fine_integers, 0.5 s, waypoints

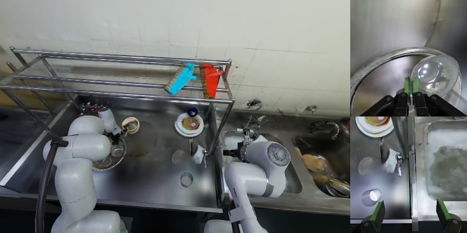R 348 -351 398, 48 1 -88, 1 -100 0, 87. L 541 436 64, -21 -9 -97, -95 -20 23, 7. Camera -40 -49 1096, 67 3 -74, 6 -100 2
34824,-35144,39786,-30392,-98,-7747,8739,54069,43560,6350,22810,-18408,-1619,652

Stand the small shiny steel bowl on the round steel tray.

34822,-35142,39785,-30392,-97,-7747,8760,53282,44829,7400,22832,-18382,-2152,0
